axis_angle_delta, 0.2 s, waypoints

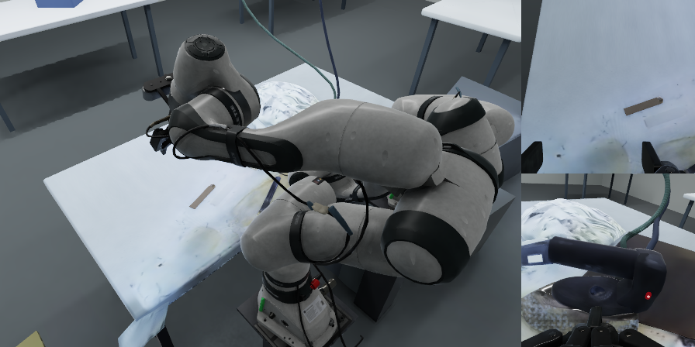R 350 -162 88, 56 -73 -38, -73 -66 18, 0. L 350 353 387, 49 1 -87, -2 -100 -2, 89. Camera -326 682 950, 55 -49 -68, -67 -74 0

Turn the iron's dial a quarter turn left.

right position: 1.9 -2.7 -0.7; rotation: 0.69 0.08 0.72 0.6; gripper: 0.0
